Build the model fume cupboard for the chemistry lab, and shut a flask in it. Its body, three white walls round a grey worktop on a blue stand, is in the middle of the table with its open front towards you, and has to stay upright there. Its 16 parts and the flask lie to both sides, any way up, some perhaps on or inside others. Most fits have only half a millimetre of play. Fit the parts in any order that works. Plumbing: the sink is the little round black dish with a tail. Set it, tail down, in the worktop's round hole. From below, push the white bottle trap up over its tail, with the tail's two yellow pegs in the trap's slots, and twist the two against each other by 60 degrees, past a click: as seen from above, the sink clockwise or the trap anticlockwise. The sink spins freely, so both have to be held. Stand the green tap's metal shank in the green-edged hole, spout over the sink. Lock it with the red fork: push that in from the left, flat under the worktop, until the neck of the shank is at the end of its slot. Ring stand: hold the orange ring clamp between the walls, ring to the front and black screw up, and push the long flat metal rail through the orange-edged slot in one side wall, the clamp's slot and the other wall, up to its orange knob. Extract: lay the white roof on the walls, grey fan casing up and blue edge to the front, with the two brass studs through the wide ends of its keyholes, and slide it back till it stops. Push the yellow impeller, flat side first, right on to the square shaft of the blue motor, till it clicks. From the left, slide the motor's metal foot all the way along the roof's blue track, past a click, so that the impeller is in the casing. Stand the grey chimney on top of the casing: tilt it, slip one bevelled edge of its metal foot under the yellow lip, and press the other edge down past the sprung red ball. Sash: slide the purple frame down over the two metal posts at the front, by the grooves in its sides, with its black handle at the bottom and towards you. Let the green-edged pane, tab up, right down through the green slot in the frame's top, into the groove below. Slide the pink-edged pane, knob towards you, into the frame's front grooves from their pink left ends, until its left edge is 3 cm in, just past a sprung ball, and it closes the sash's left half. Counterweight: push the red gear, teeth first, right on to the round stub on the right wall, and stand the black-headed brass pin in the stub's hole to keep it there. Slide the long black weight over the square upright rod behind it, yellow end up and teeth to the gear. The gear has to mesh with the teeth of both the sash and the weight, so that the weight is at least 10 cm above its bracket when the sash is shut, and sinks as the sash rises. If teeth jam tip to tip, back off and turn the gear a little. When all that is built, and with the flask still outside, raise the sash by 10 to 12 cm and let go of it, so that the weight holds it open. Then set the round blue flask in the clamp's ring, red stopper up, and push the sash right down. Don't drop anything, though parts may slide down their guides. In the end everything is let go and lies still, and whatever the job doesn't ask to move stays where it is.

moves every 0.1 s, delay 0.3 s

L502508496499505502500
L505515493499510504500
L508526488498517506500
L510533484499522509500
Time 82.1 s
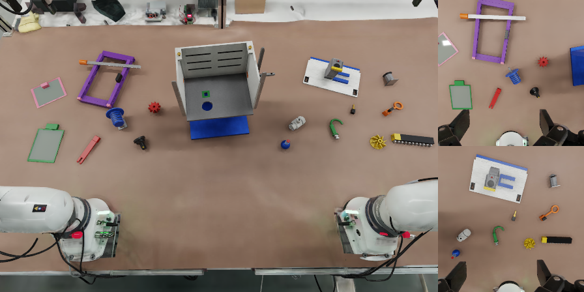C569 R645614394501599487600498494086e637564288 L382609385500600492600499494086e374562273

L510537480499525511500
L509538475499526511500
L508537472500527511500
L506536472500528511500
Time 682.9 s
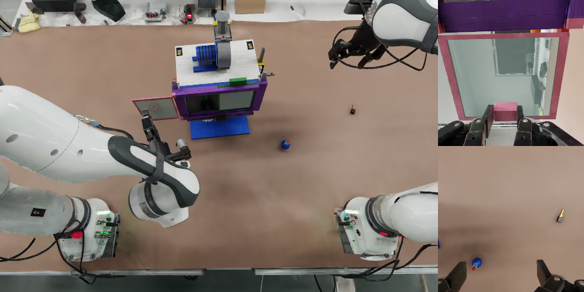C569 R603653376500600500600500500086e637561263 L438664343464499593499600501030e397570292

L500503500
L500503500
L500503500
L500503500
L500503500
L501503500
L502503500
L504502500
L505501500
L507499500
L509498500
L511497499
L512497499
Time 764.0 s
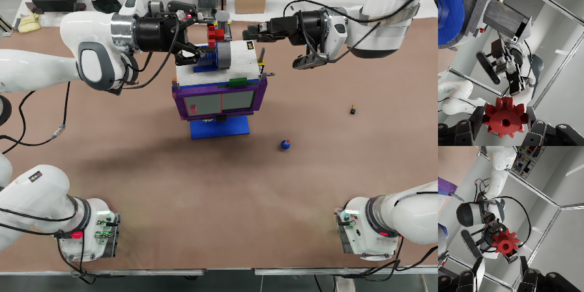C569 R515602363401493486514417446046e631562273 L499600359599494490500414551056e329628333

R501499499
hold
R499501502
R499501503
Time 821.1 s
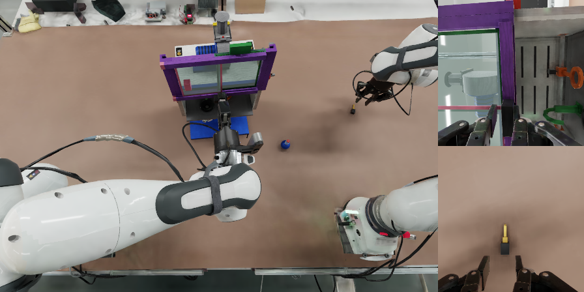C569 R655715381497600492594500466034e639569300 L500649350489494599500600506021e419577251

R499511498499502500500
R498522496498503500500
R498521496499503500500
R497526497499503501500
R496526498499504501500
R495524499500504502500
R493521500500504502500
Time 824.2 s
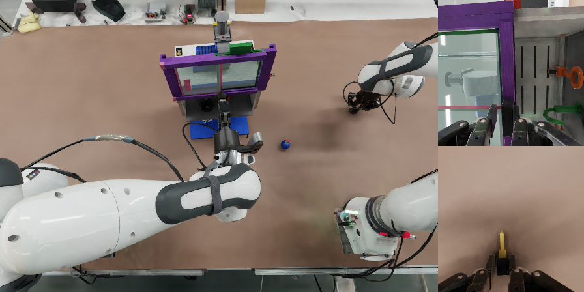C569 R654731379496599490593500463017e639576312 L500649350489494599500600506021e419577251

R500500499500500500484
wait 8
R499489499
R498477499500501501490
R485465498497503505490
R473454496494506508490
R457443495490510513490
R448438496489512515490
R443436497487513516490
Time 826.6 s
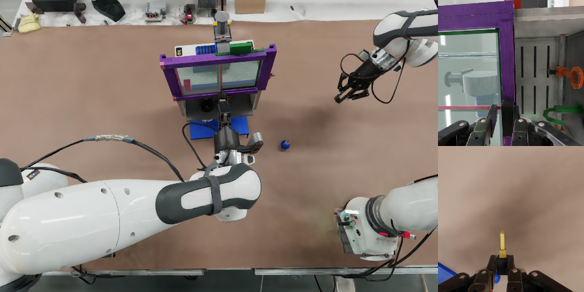C569 R619700376457586472577519438016e638569300 L500649350489494599500600506022e419577251

R446440494484513515490
R447441494484513515490
R447441493484513515490
R449442492484512515490
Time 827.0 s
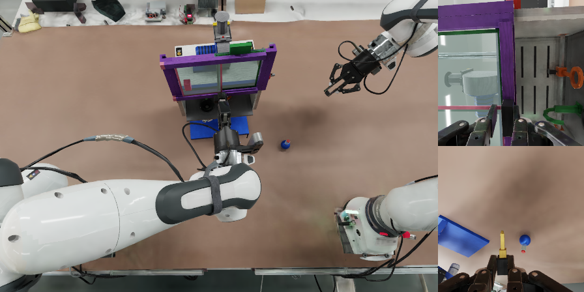C569 R601685375437572469563523426016e637568298 L500649350489494599500600506022e419577251

R450442491485512514490
R452444490485511514490
R452446488485511513490
R453448486485510513490
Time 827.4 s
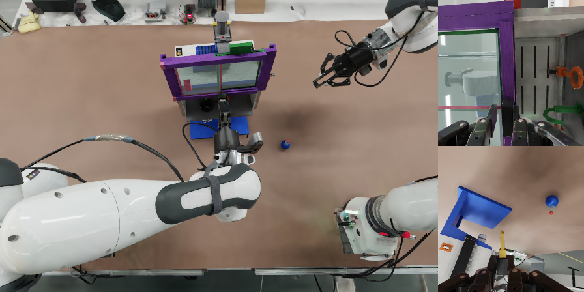C569 R585671375422555470548522415016e636567296 L500649350489494599500600506022e419577251

R454450485485509512490
R456452485486509512490
R458453485486508512490
R460454485487508511490
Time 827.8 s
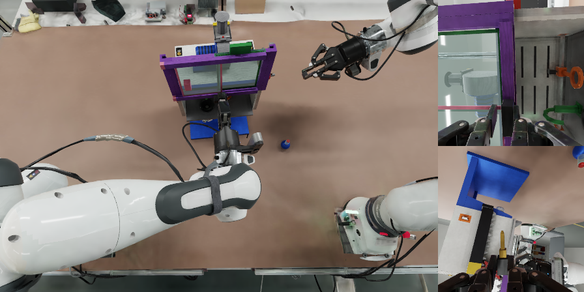C569 R570657375411538474534518408016e635566293 L500649350489494599500600506022e419577251

R462455485487507511490
R463457485488507510490
R465459485489507510490
R468465486490506508490
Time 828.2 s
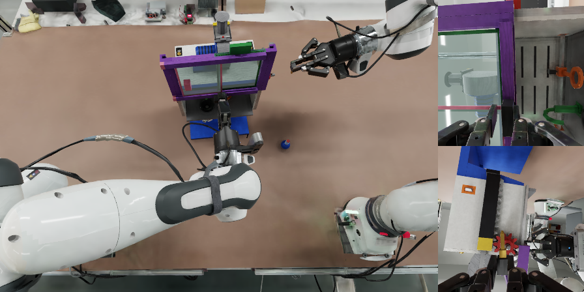C569 R557646374405522481523512403016e634565289 L500649350489494599500600506022e419577251

R472470487490505507490
R478480488492503505490
R484487490493502503490
R490492491495501502490
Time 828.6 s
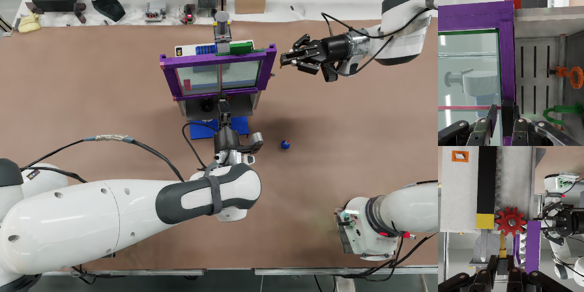C569 R545636373401508488513505401016e632564285 L500649350489494599500600506022e419577251

R494495493496500501490
R496497493497500500490
R496498494
R495499494
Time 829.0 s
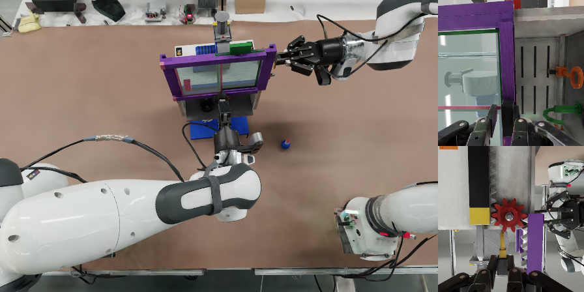C569 R542636372401505490510502401016e632563284 L500649350489494599500600506022e419577251

R495497494
R494495494
R494494495
R494493495
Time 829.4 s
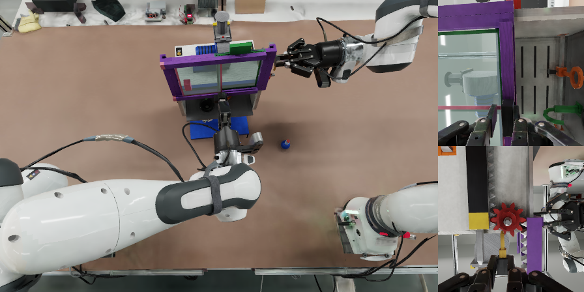C569 R543637372401505491509501400016e632563284 L500649350489494599500600506022e419577251

R494493495
R494493495
R495493496
R497493497
R499494499
R501494500
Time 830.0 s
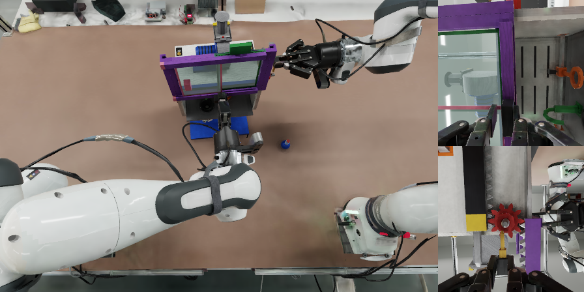C569 R541638371401505490510500400016e632563283 L500649350489494599500600506022e419577251

R502495500
R502496500
R502498500
hold
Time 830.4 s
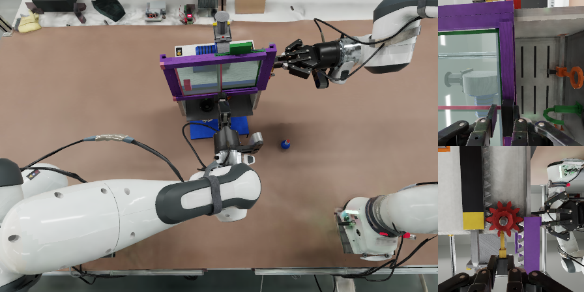C569 R541637370401505490510501401016e631563283 L500649350489494599500600506022e419577251

hold
hold
hold
hold
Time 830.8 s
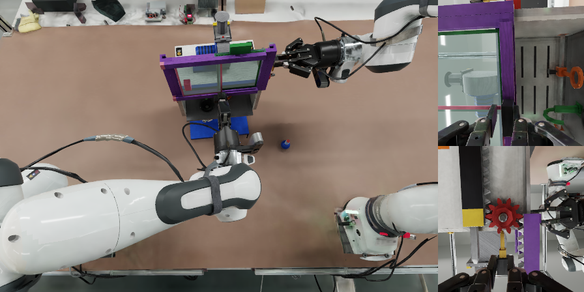C569 R541636370401505490510500401016e632563282 L500649350489494599500600506022e419577251

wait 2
R500502499
R499505499
R499508498
R498511497500499499490
R498510497
R498510498
R498508499
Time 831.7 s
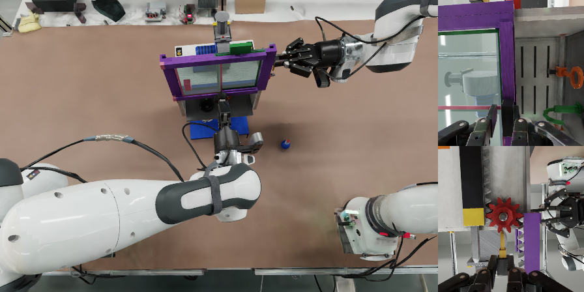C569 R541636370401505490510500401016e632563282 L500649350489494599500600506022e419577251

R498508499
R498508499
R498508499
R498508499
R498507499
R499505500
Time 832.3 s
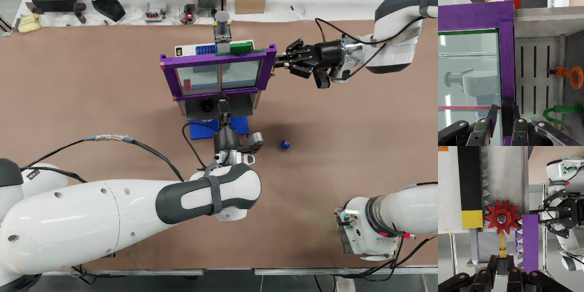C569 R541636370401505490510499401016e632563283 L500649350489494599500600506022e419577251

R499503501
hold
hold
R499498501
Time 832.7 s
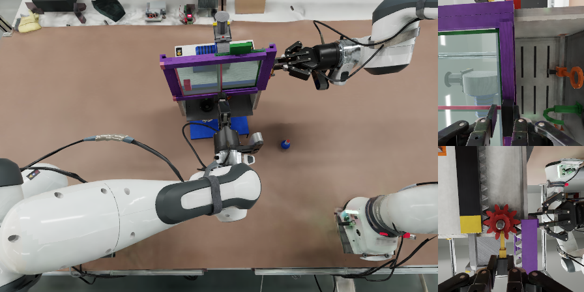C569 R541638370401505489511499401016e631563284 L500649350489494599500600506022e419577251

R499498501
R499499501
hold
hold
hold
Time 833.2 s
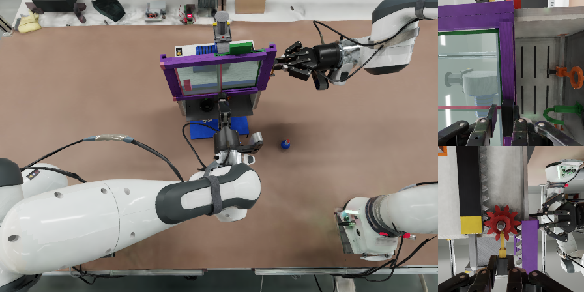C569 R541638370401505489511500401016e631564284 L500649350489494599500600506022e419577251

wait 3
R501501500
R501502500
R501503500
R501504500
R500504500499500499490
R500505500
R500505500
R500505500
R500506500
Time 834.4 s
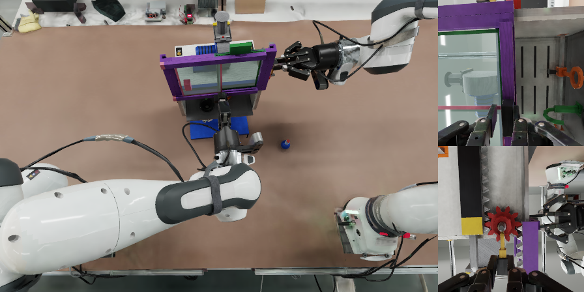C569 R541639370401506489511500401016e631564284 L500649350489494599500600506022e419577251

R500508500
R500509500
R500510500
R500508499
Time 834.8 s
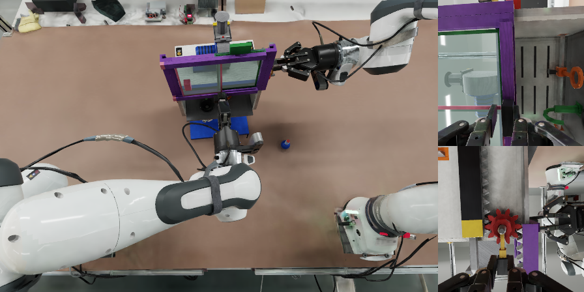C569 R541640370401507489511500401016e631564284 L500649350489494599500600506022e419577251

R500506499
R500503499
hold
hold
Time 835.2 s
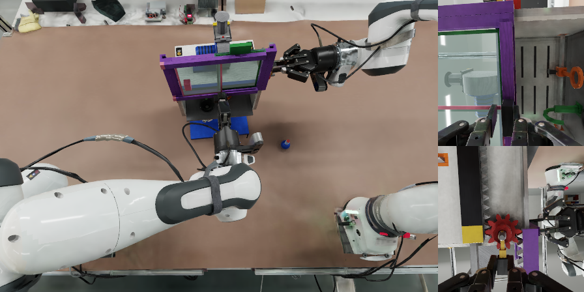C569 R541642370401507489511499401016e631564286 L500649350489494599500600506022e419577251

hold
hold
R500500500
R500500500499500500514
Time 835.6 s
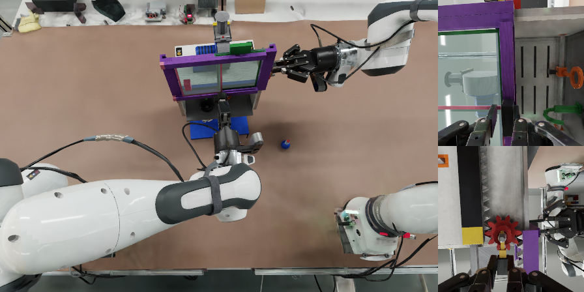C569 R541642370401507489511499401016e631564286 L500649350489494599500600506022e419577251

R500500500499500500512
R500499500499500500512
R500499500499500500506
hold
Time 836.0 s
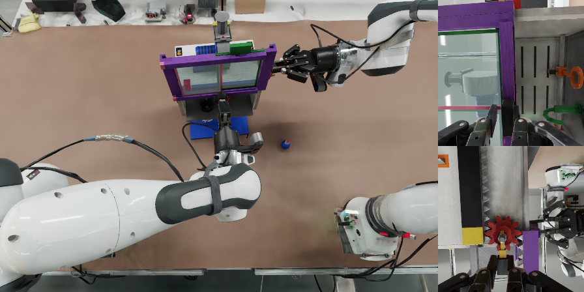C569 R541642370401507489511499401019e631564286 L500649350489494599500600506022e419577251

hold
hold
hold
hold
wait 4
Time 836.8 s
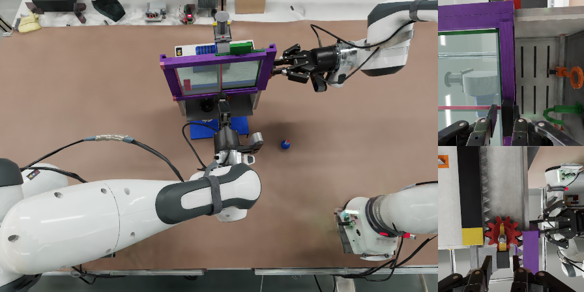C569 R541642370401507489511499401028e631564286 L500649350489494599500600506022e419577251

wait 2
R510498501 L501502499496500500500
R521498502 L502505498492500500500
R535497504 L504509498487500499500
R547495506 L505512497483500499500
R548494506 L504514499482500499500
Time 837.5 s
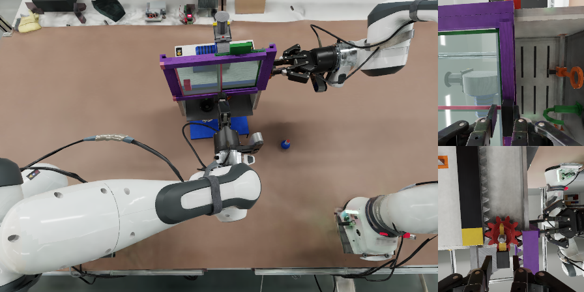C569 R541642370401507489511498401028e631564286 L500649350489495599500600505022e419577251

R545494505 L503517500482500498500
R529495501 L502523502486500498500
R516495499 L501529504489499499500
R506496497 L500538505492499500500
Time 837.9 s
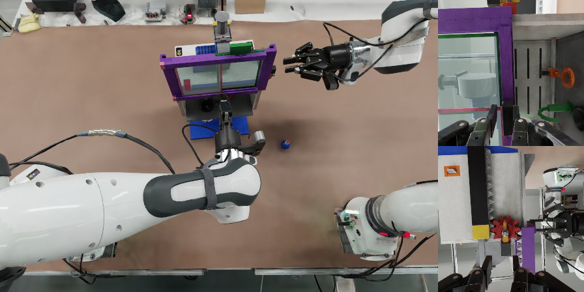C569 R554642372401507489511498401028e633564286 L502649348490507599501600493021e415574254

R503496496 L499548506493499501500
R503496496 L498556507494498501500
R503496496 L495564510494497500500
R503496497 L494569512495497500500
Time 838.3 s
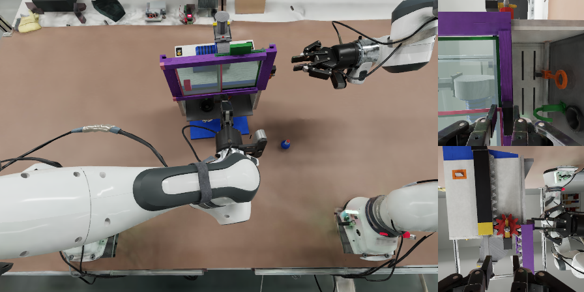C569 R557642373401506490510498401028e635564287 L503650346492511599502599489021e413573255

R503496498 L494574512494497499500
R503497499 L494571512494497499500
R503498499 L493574512493497499500
R503499499 L493574512493497499500
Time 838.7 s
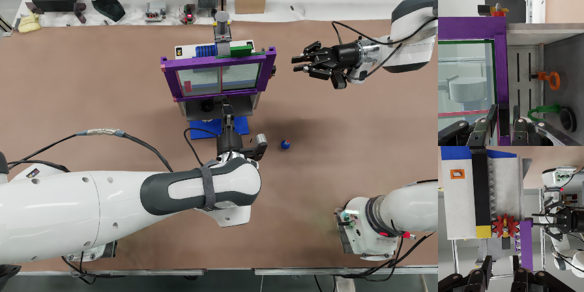C569 R557642372401506489511498401028e635564286 L504654346493510599501600490021e416574254

R502501499 L493575512493496499500
R501501499 L493572512493496499500
R500502498 L493568513493496499500
R499502498 L493562513494496498500
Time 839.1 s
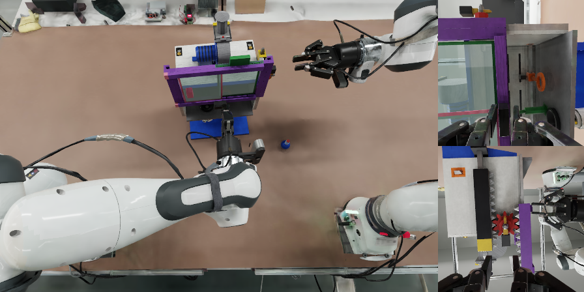C569 R558641372401507489511499401028e635564285 L504662346493510599500599490021e420578252

L493557513494496498500
L493552513494496498500
L493549513494496498500
L492549513494496498500
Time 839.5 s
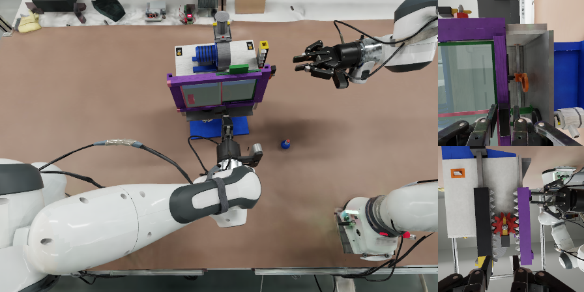C569 R558641372401507489511498401028e635564285 L504670346493511599499599489021e424581250

L492549513494496498500
L492551513493496498500
L492549513493496498500
L491545514494495498500
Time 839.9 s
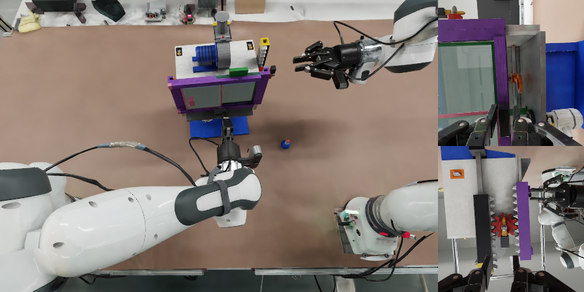C569 R558641372401507489511498401028e635564285 L504672346494510599499599490021e426583249

L491542514494495498500
L491542514494495498500
L491541513494495498500
L490541513494496498500
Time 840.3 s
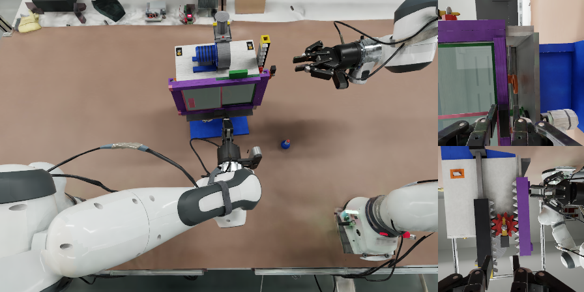C569 R558641372401507489511498401028e635564285 L504674345494511599499599489021e427584249

L491537513495496499500
L493530510497498500500
L496519505
L500508500
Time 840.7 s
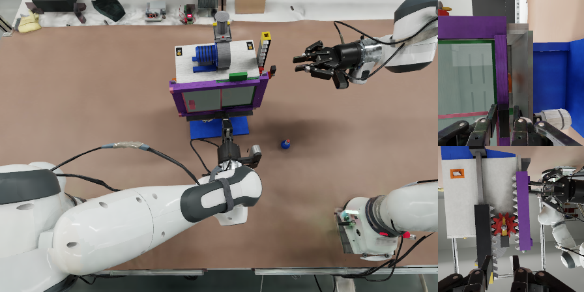C569 R558641372401507489511498401028e635564285 L503680348491515598502599485021e429586249

L502503496
L501503496
L501503496
L501503496
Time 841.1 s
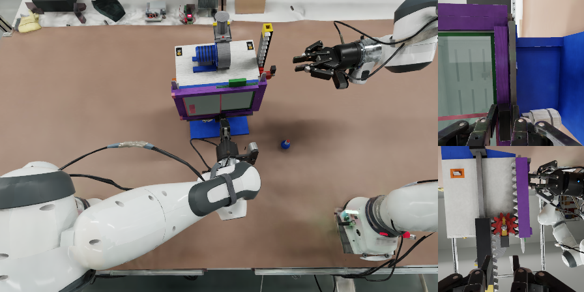C569 R558641372401507489511498401028e635564285 L502684350489515598502599486021e432589249

L501503496
L501503496
L501503496
L501503496
L501503496
L501503496
L501499495503501501500
L501496495508501501500
L501492495514501502500
L501488495520501503500
L501486495521501503500
L502483495520502503500
L504475497515502502500
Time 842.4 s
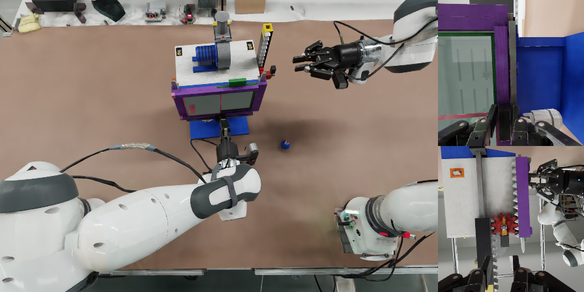C569 R558641372401506489511498401028e635564285 L502684350489511599501599489021e433590248

L504467497510502501500
L504457498507502501500
L503448499505501500500
L501442499505501501500
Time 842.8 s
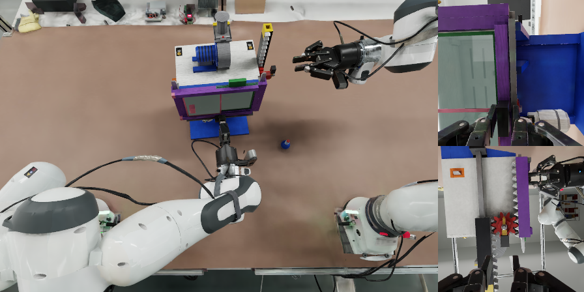C569 R558641372401506489511498401028e635564285 L501684349489497599499600503021e437597243

L500436500504501501500
L499429500504501502500
L499424499505501502500
L497427499505501502500
